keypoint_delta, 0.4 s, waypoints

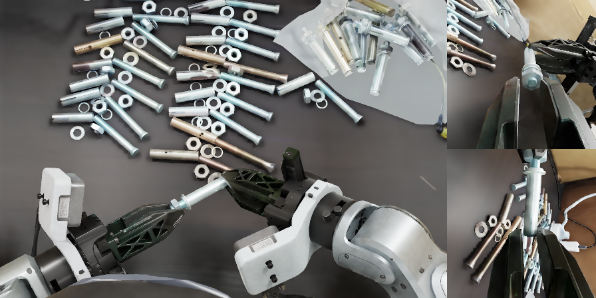R 10 667 183, -76 48 45, -22 -83 51, 10. L -52 663 150, 84 15 51, 42 -78 -47, 15. Camera 759, 0 95 31, 100 0 0

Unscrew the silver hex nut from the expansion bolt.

R499500499499493506504510495 L501500501508484489492516508
